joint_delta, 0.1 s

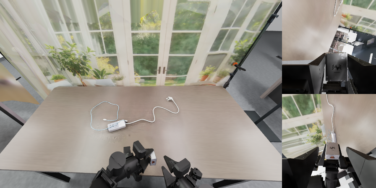R joints 14 24 8 -2 -19 98, 230 -107 144, 80 53 -28, -36 4 -93, 63. L joints -35 83 22 45 22 -101, 270 -49 125, 52 -81 -27, 38 -6 92, 38. Camera 92 -4 693, 72 2 -70, 4 -100 1

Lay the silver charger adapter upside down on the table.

R510510500506504503501 L500500500500500500488
